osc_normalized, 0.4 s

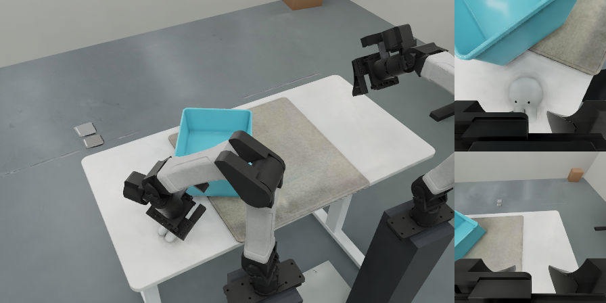R 335 -250 230, 74 0 -68, 1 -100 1, 74. L 228 411 37, 31 -30 -90, -86 -50 -13, 74. Camera -437 547 960, 66 -29 -69, -40 -91 0

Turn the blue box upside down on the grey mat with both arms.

[0.000, 0.000, 0.000, 0.000, 0.000, 0.000, -1.00, 0.024, -0.097, 0.540, -0.036, -0.029, 0.149, -0.99]
